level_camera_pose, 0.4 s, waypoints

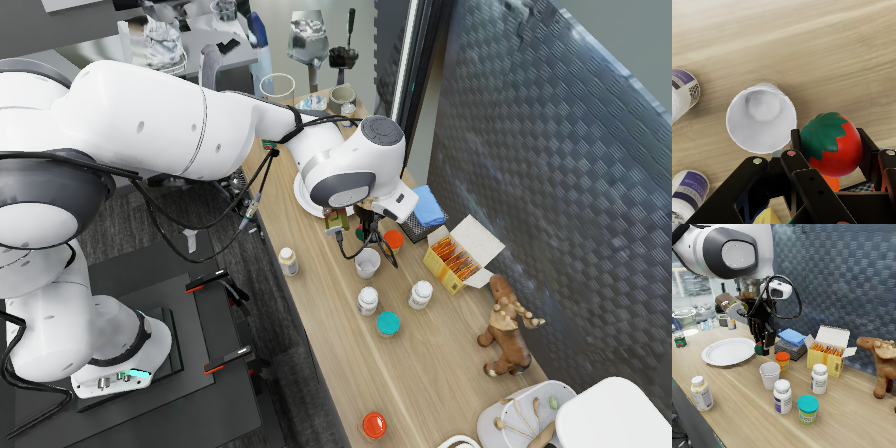R 71 765 440, -1 100 3, -15 -3 99, 43. Camera 873, 0 85 52, 100 0 0
R518691360499600503485497599043

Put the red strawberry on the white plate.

R503694396501600501465500594002
